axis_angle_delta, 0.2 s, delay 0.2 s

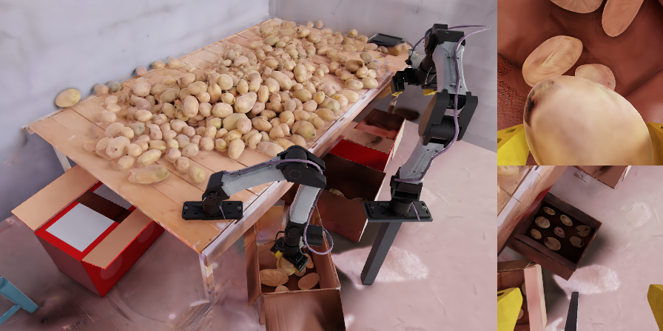R 269 -360 750, 44 -2 -90, -1 -100 2, 94. L -38 43 206, 0 1 -100, -66 -75 -1, 78. Camera -747 198 1325, 75 -1 -66, -1 -100 0

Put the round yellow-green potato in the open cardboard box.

right position: 0.0 0.0 0.0
left position: -0.3 -0.1 -1.3; rotation: -0.19 -0.67 -0.72 0.2; gripper: 3.7
